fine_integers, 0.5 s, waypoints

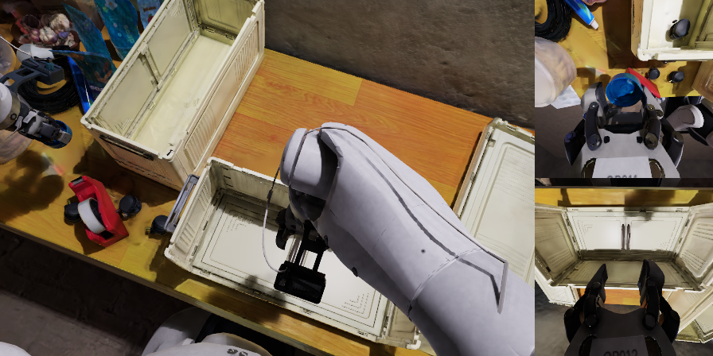R 325 -8 281, -19 -3 -98, -2 100 -2, 55. L 371 549 238, 23 1 -97, -5 -100 -2, 60. Camera 182 6 938, 33 12 -93, 35 -94 0
32489,-805,28111,223,-29507,378,5485,37071,54877,23819,-31066,835,-3549,6015

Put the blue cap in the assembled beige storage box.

32509,-810,28115,227,-29504,359,5642,41996,50472,26434,-30888,771,-3943,1950
